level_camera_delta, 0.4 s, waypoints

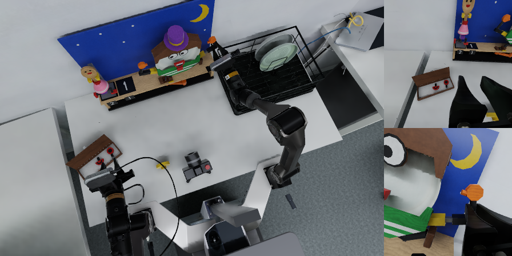R 88 821 578, -43 -12 89, 87 -33 37, 11. L -282 815 108, -33 45 83, 93 1 37, 35. Camera 1080, 0 96 28, 100 0 0

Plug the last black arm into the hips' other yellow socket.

R488504494500500499489 L500500500500500499501
